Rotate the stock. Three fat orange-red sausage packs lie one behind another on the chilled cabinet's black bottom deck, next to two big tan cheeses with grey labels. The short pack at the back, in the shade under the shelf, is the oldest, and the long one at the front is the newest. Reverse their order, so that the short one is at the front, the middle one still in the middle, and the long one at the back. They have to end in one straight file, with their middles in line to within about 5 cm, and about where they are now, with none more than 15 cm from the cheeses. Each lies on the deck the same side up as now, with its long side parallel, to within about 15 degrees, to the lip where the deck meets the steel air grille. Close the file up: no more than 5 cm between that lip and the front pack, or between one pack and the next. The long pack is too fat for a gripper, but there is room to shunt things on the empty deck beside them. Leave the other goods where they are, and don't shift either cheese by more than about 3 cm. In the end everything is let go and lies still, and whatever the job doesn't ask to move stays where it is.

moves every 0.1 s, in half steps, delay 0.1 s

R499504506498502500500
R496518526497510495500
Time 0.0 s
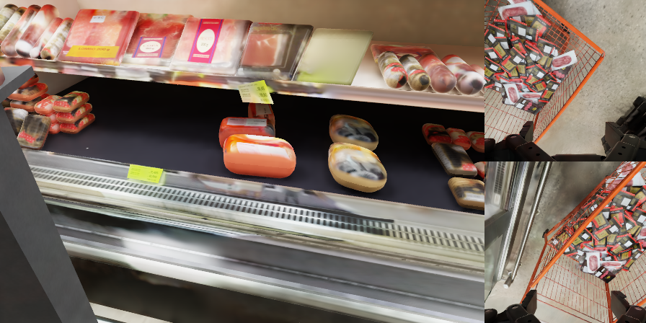C533 R320435333455589490519498402087 L343431182453588491515498401087

R492538554492520492500
R489566590485534484500
R492594630476550478500
R500622666469564474500
R515648699462578469500
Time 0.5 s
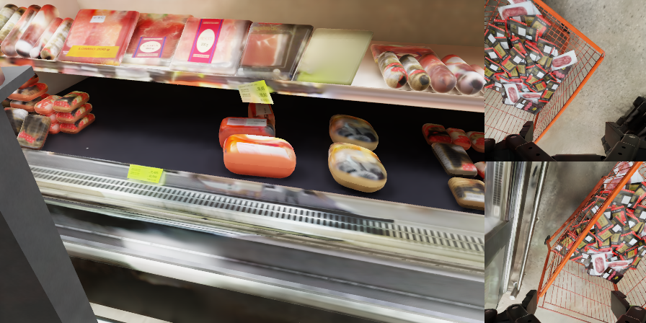C533 R319442343459590490506492400087 L343431182453588491515498401087

R518620660469564476500
R539638675463572473500
R565654688457582472500
R559628651464568477500
R586650668457582474500
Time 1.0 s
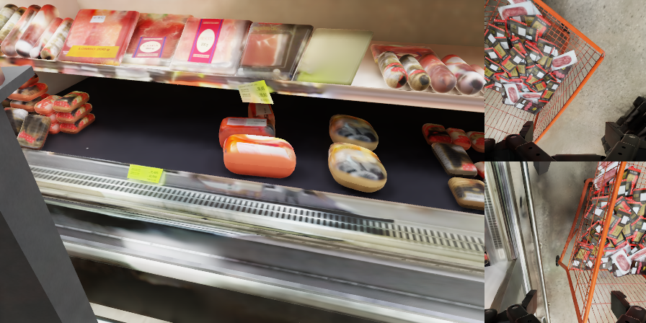C533 R322462370468594487467476409087 L343431182453588491515498401087

R618668671449594472500
R602638637458576478500
R632658640448590476500
R661672630441600478500
R633640599453582483500
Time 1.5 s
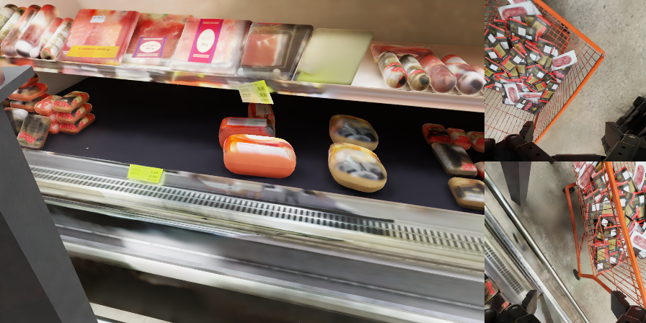C533 R337484394472593478429465439087 L343431182453588491515498401087

R660656589444594483500
R679662568436602483500
R645630548447582488500
R661638531439592488500
R667640508434600491500
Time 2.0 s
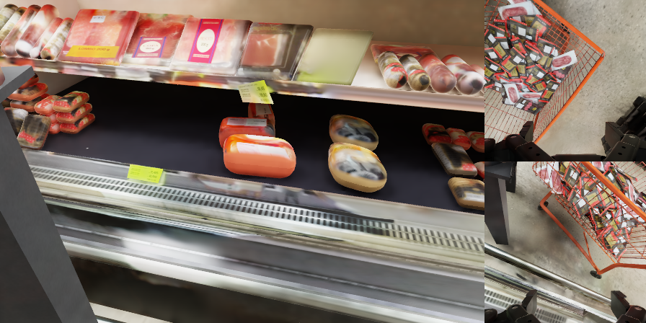C533 R361507407467588466408462491087 L343431182453588491515498401087

R675646489425610495500
R672646466420616498500
R656634448417616503500
R632618434420612508500
R607598428424606511500
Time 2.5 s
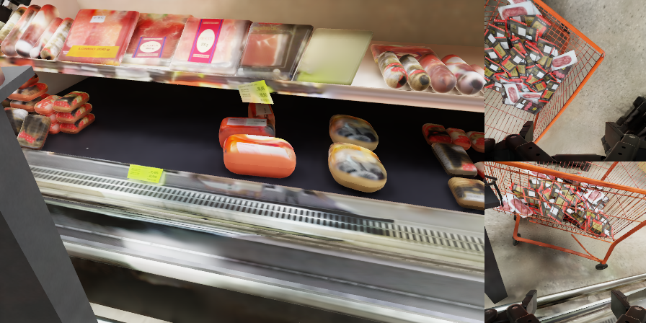C533 R386528406447574459420473553087 L343431182453588491515498401087

R581578426429596514500
R559562432436586518500
R541546440444574518500
R526534451453562518500
R515522460463550516500
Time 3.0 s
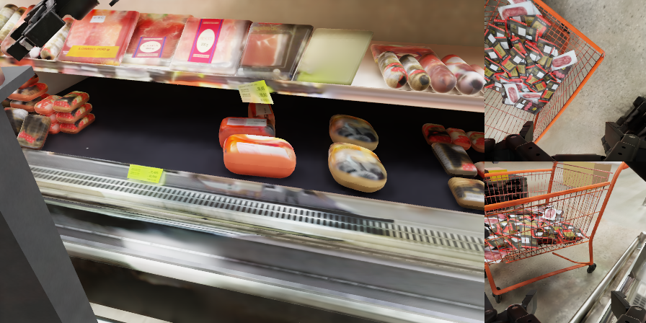C533 R399540396424556467457495590087 L343431182453588491515498401087

R509514471474536513500
R504508482484522509500
R500504490491512504500
R499502494495506503500
R499502496
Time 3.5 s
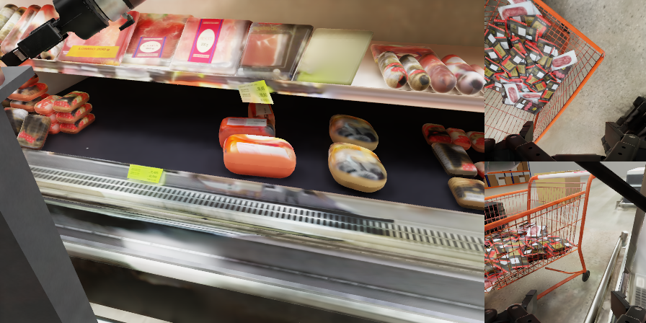C533 R401542392416548474474505596087 L343431182453588491515498401087

hold
hold
hold
hold
R515508516499506498500
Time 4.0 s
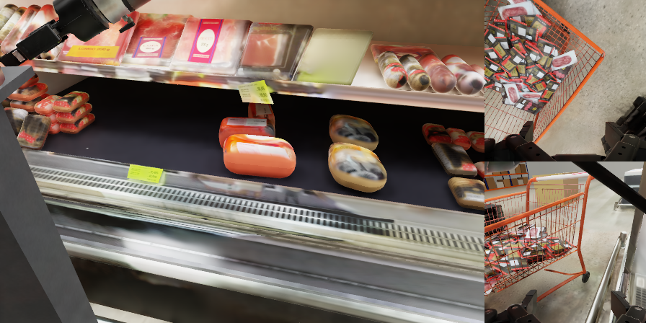C533 R401543392415547475475506597087 L343431182453588491515498401087

R558530552500524492500
R625564605497552485500
R718604656497586477500
R696594636498576481500
R776622648497600479500
R718594606497576485500
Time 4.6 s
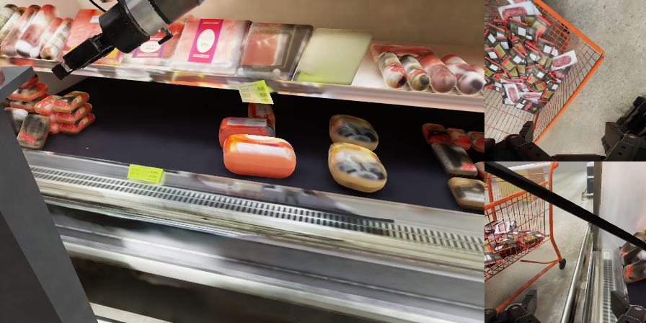C533 R419552406415552498503509600087 L343431182453588491515498401087

R802624605498600483500
R739596574499578487500
R683572551500558490500
R756598537500580490500
R702576522502562492500
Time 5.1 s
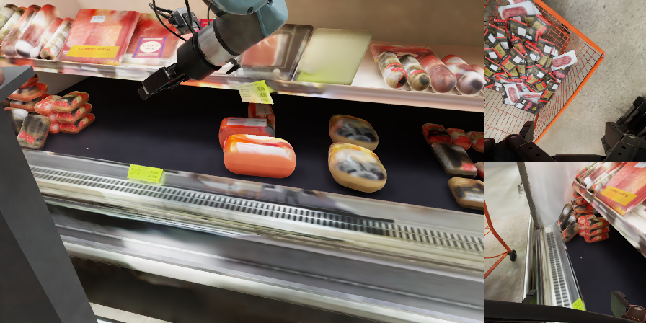C533 R455568420425559532544508589087 L343431182453588491515498401087

R801614502504594491500
R743590495504574493500
R809614459506596493500
R738588459505574495500
R776602425509588496500
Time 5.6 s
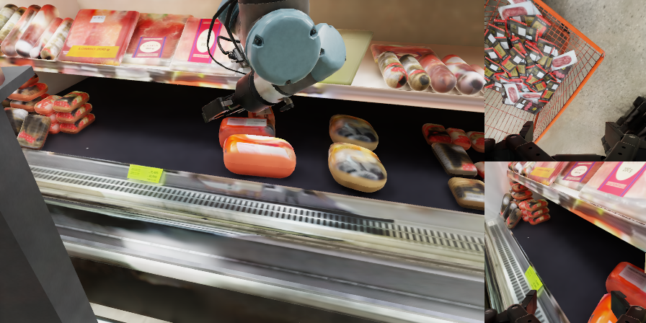C533 R492582421447560559577505564087 L343431182453588491515498401087

R706576435507566496500
R725584409511574496500
R709580395511570496500
R679568402511560496500
R628550425509544498500
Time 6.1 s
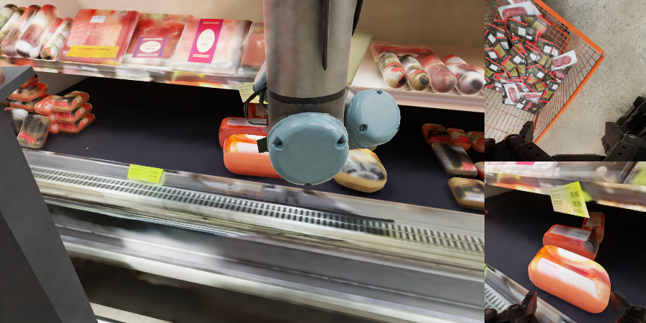C533 R526595410475558577596502530087 L343431182453588491515498401087

R581530451505526497500
R545516474502514499500
R526506487500506498500
R516502493
R511500498
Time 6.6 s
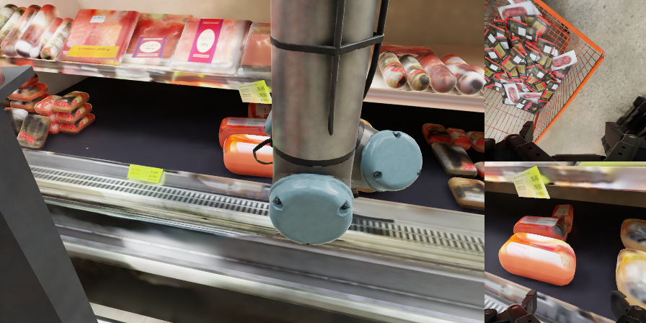C533 R538600402487556582599501515087 L343431182453588491515498401087

R506498499
R504498501
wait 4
R497512512497490497500
R493540539489466487500
R486574577479432477500
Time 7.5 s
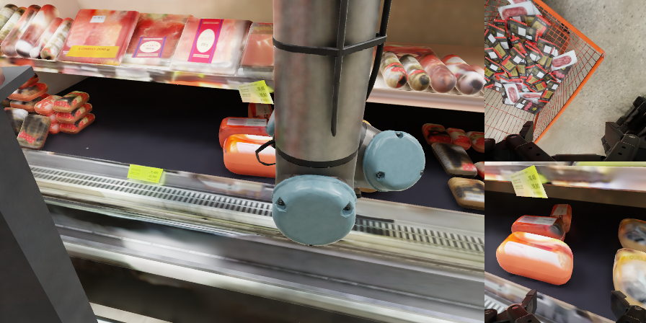C533 R539601403487557581599500516087 L343431182453588491515498401087

R479602608473402467500
R475608624472388463500
R476592611477400468500
R481564580485426476500
R487538548491454486500
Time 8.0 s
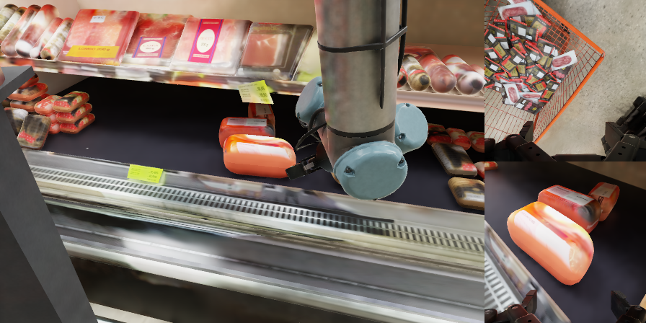C533 R537613417464569562581490558087 L343431182453588491515498401087

R492522525496476493500
R495512511497488497500
R497508505
R498504501
R498504500
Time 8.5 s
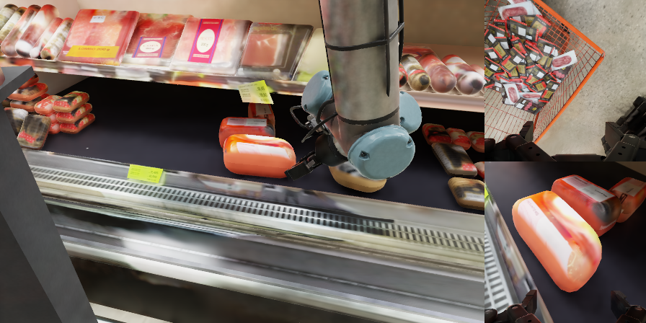C533 R536617422459573554571488570087 L343431182453588491515498401087

hold
hold
hold
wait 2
R494504509500502500481
R488510518500500500481
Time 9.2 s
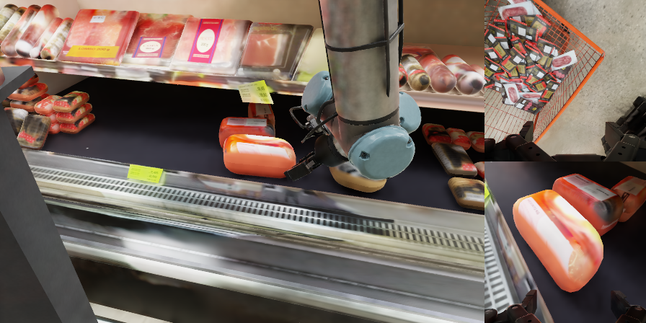C533 R536617422458573554571489570087 L343431182453588491515498401087

R482514525500500500481
R472514531
R470512534500500500495
R467508535
R460506530
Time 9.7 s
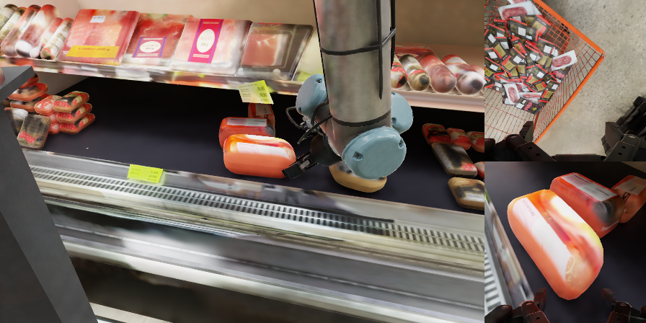C533 R534619425459573554571488570069 L343431182453588491515498401087

R455504524
R450502519
R449502515
R448500512
R448498512
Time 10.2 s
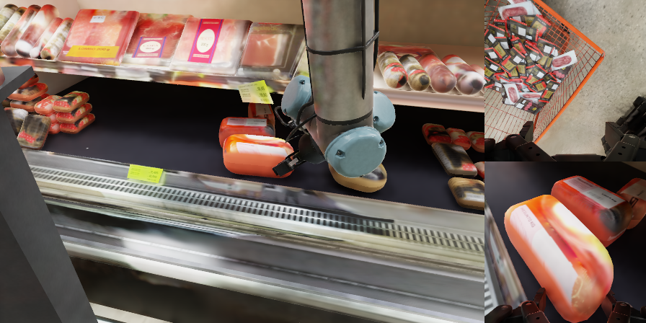C533 R528620428459573554571488569069 L343431182453588491515498401087

R446498512
R452498511
R452498511
R452498511
R450498511
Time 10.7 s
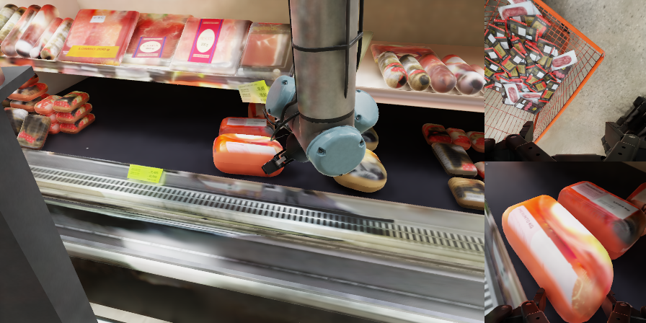C533 R521620430459573554571488569069 L343431182453588491515498401087

R448498511502502500500
R448498512
R448498512
R446498512
R452498511
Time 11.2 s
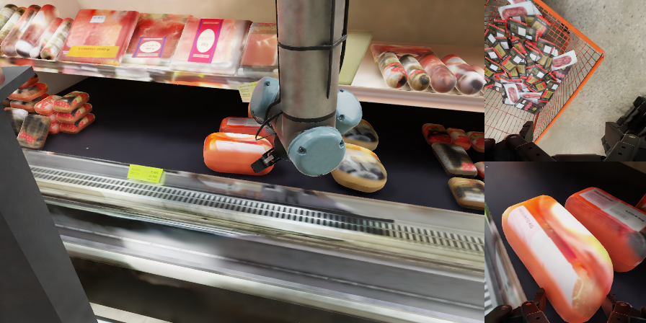C533 R514620431460573555572488569069 L343431182453588491515498401087

R452498511
R452498511
R450498511
R448498511
R446498510
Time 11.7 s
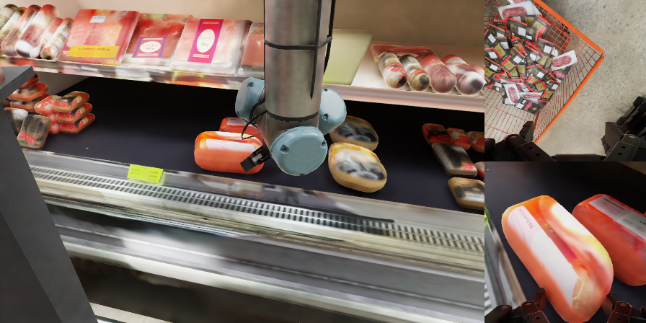C533 R508620433460573555572488568069 L343431182453588491515498401087

R446498512
R446498512
R452498511
R450500511500502502500
R451500509
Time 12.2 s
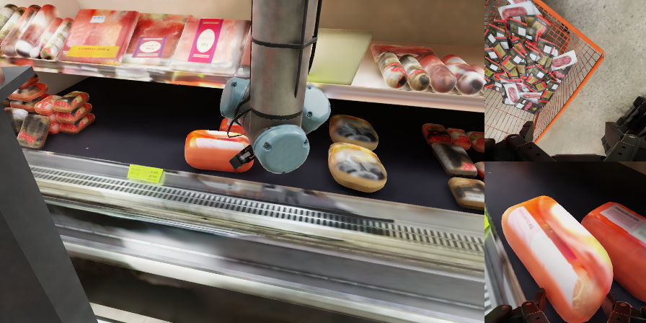C533 R501619435460573555572487568069 L343431182453588491515498401087

R448500511
R444500510
R444500510
R442500511
R442500511
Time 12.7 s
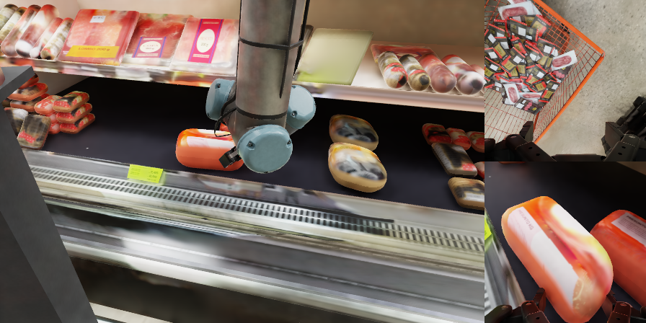C533 R495619436460573556573488568069 L343431182453588491515498401087

R451500509
R451500509
R451500509
R446500510
R444500510
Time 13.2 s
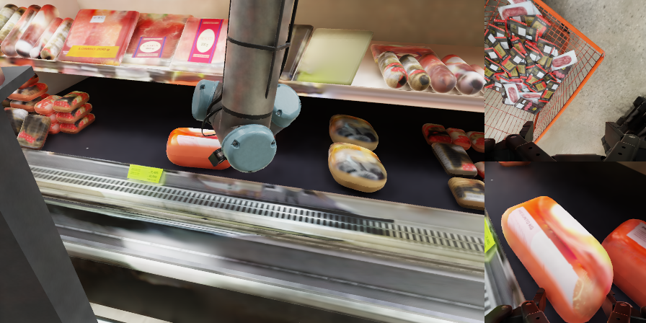C533 R488619438460573556573488568069 L343431182453588491515498401087

R444500510500502500500
R442500509
R442500509
R449500509
R451500509
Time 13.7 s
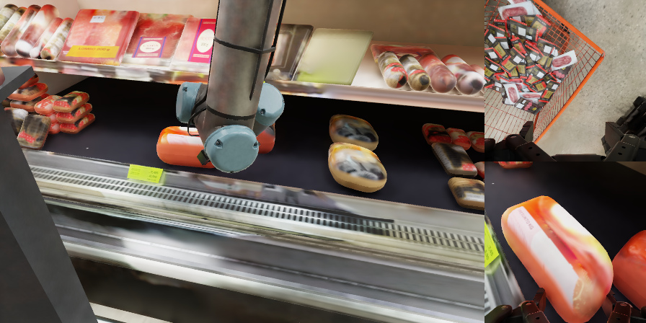C533 R481619439461573556573487567069 L343431182453588491515498401087

R451500509
R448500511
R444500510
R444500510
R442500509
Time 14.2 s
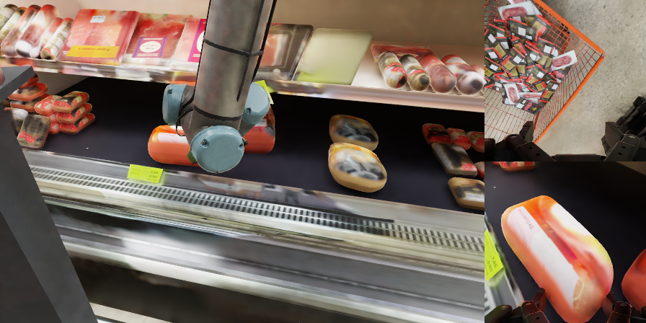C533 R474620441462573556573487567069 L343431182453588491515498401087

R442500509
R451500509
R451500509500502502500
R451498509
R447498508
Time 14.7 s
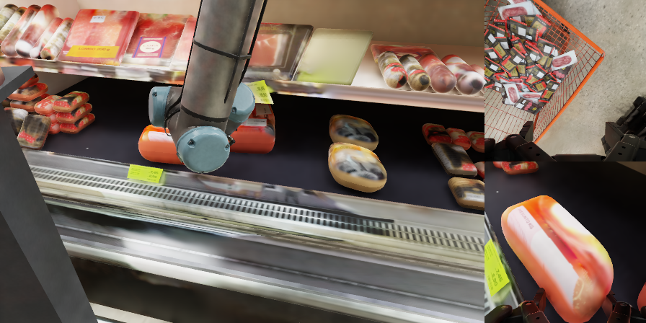C533 R468620442462573556574487567069 L343431182453588491515498401087

R444498510
R444498510
R444500510
R444500510
R451500507
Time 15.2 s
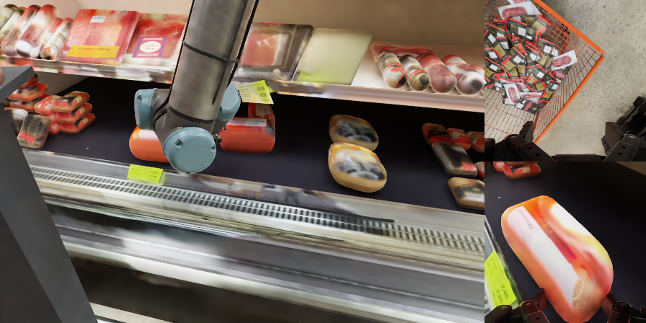C533 R461620444462573557574488566069 L343431182453588491515498401087

R460500505
R467500502
R479490493500500502519
R487482485500500502519
R495474476500500502519
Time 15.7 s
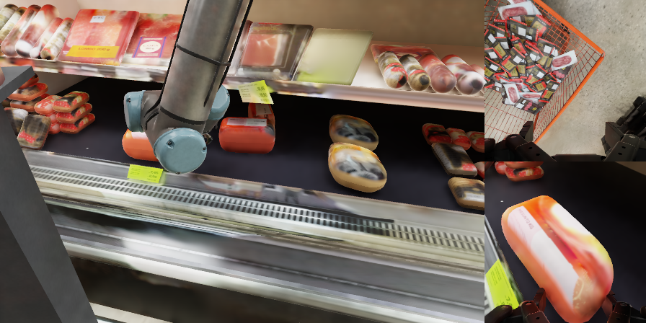C533 R456619445462573557574488566069 L343431182453588491515498401087

R502468472500500500519
R507466471500500500505
R507466469
R508464467
R510464465
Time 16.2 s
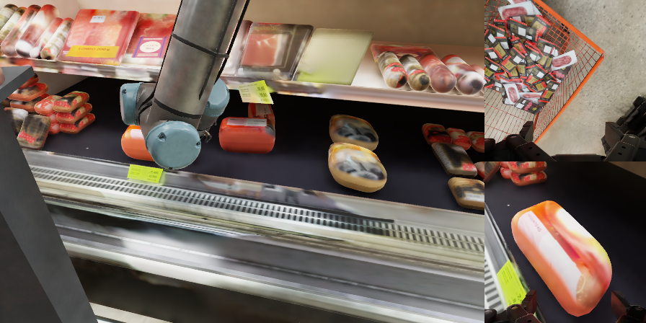C533 R456616441462573557574488566088 L343431182453588491515498401087

R510464465
R510464467
R506474475
R502482484
R500488490
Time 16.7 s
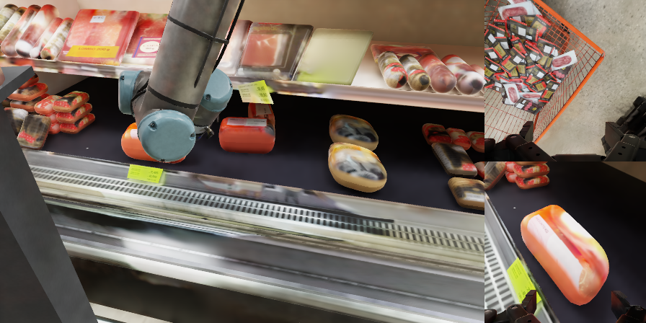C533 R458611436462573557574488566088 L343431182453588491515498401087

R499492496
R499496498
R499496498
hold
hold
hold
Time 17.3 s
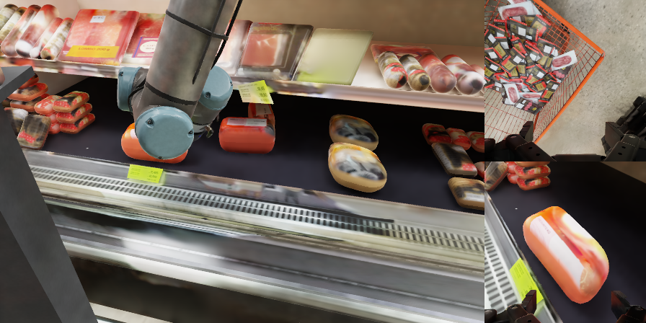C533 R458609435461573557574488566088 L343431182453588491515498401087

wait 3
R504504501
R517510506501500502500
R539518509505500505500
R566526515510498509500
R594532520516498512500
R620536522520500513500
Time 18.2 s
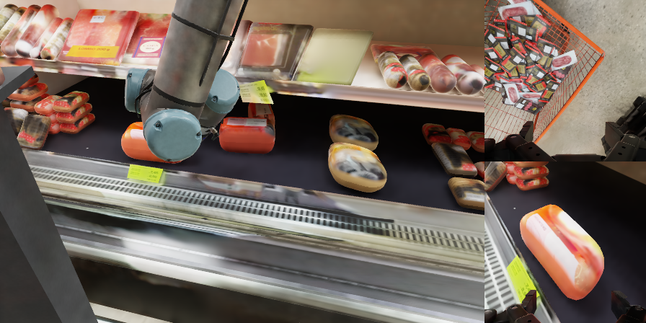C533 R461611436460571558574489566088 L343431182453588491515498401087

R645534521525502516500
R666528518527504515500
R684518514531506516500
R696508507532508514500
R701498500534510514500
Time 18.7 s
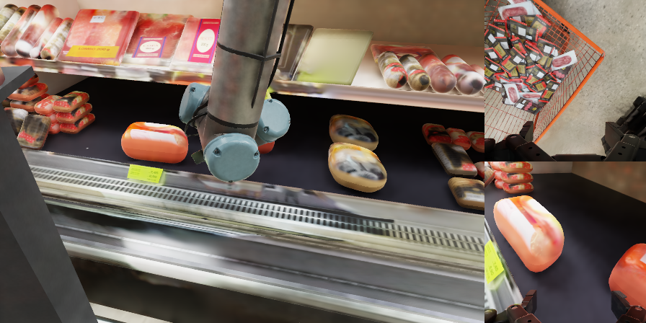C533 R482615439455560566576486564088 L343431182453588491515498401087

R699488493532512512500
R688480486530512511500
R670476484527512508500
R642476482521510505500
R606480486516508504500
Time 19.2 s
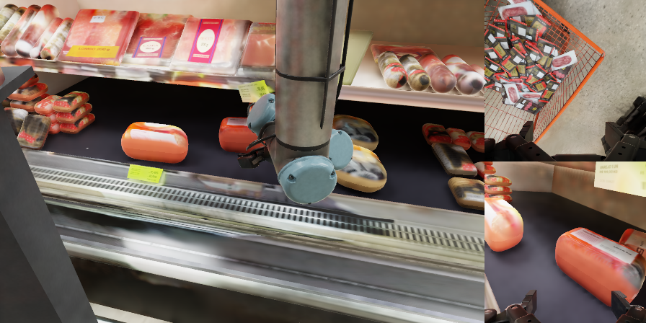C533 R510614438456546577580482557088 L343431182453588491515498401087

R570486490510506502500
R543494493506504501500
R523498497
R513500499
R508502500
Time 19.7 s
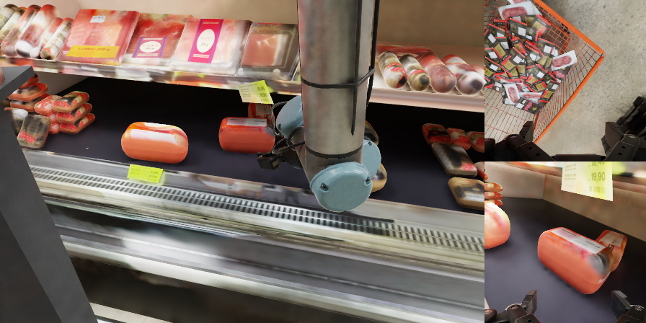C533 R520611436457541581582480554088 L343431182453588491515498401087

R504502501
hold
hold
hold
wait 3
R500504510500500500486
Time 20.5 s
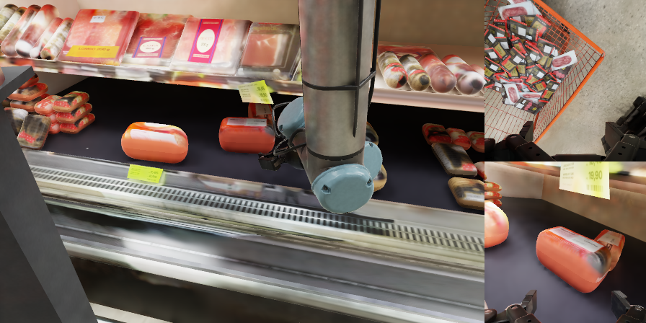C533 R521612436458541581582480553088 L343431182453588491515498401087

R499508522500500500486
R497512532500500500486
R497512532
R496512536
R497514538
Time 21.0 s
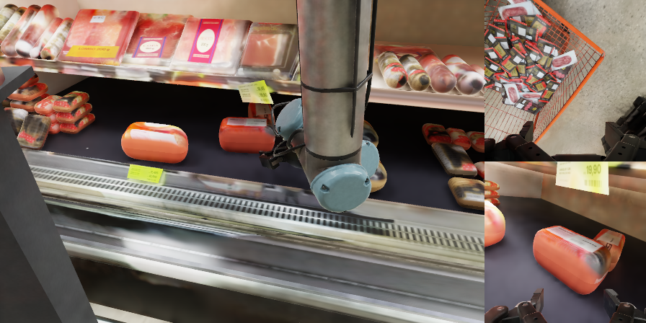C533 R521613439458541581582480553074 L343431182453588491515498401087

R497514540
R498512534
R498514536500498500500
R497514538
R496516542
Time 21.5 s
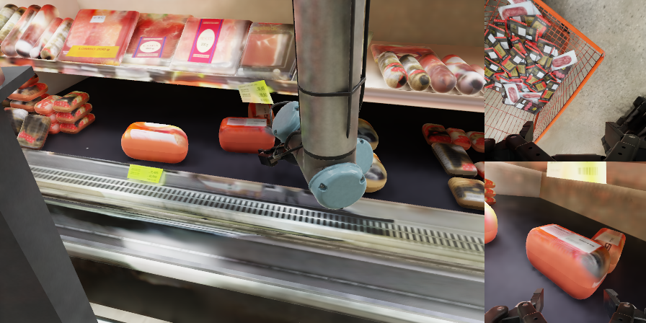C533 R521615444458541581582480553074 L343431182453588491515498401087

R496514536
R495514538
R495514538
R496514542
R496512536
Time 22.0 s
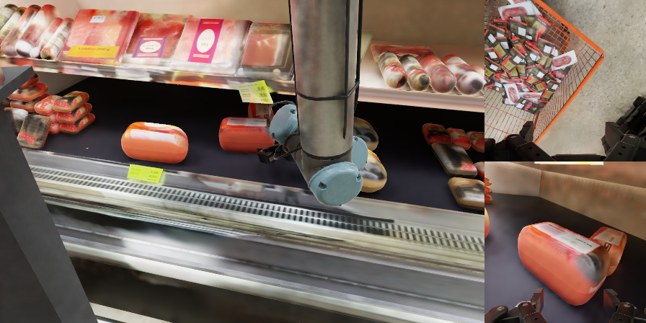C533 R520617450457541581582480554074 L343431182453588491515498401087

R491510537
R487508536
R483506539
R484504531
R476502523
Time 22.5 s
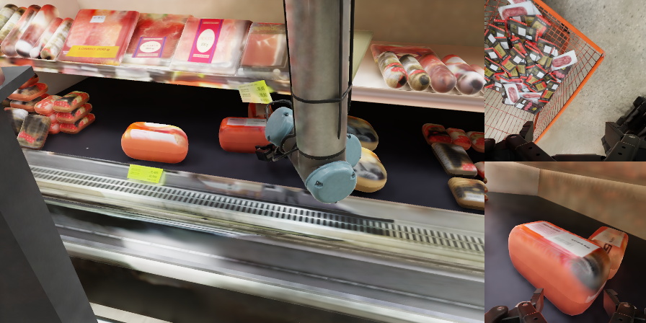C533 R519619456457541581582480554074 L343431182453588491515498401087

R468500515
R461500509500504500500
R450500503
R448500502500506502500
R445502499500508502500
